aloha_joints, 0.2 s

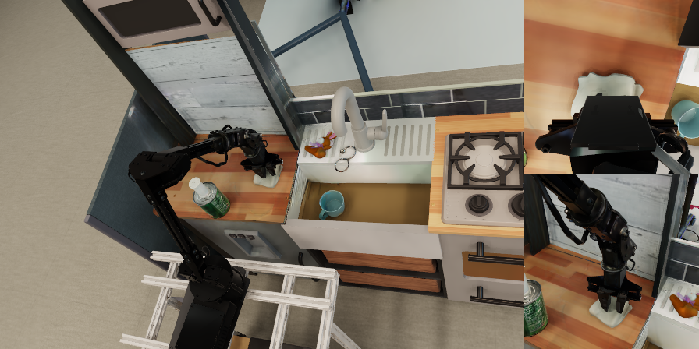R joints 1 18 27 1 42 -16, 306 4 19, 5 0 -100, 28 -96 2, 18. Camera -152 -516 860, 41 49 -77, 31 -87 -38
[0.022, 0.306, 0.475, 0.014, 0.735, -0.282, 0.36]

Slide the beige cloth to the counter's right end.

[-0.016, 0.324, 0.463, 0.015, 0.741, -0.310, 0.35]
